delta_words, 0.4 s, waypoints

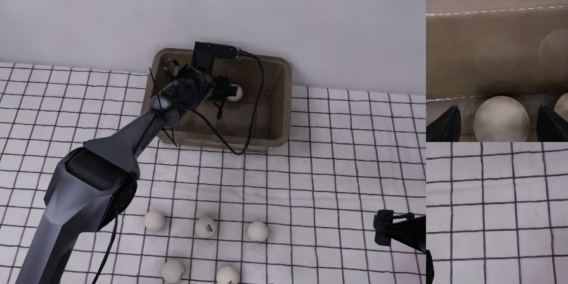R 328 672 237, 4 87 48, 100 1 -10, 100. L -10 771 598, 12 78 61, 98 -1 -19, 51. Camera 815, 0 86 51, 100 0 0

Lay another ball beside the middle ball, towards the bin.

R right 0 open 1 L right 1 down 19 tipnear 1 close 10
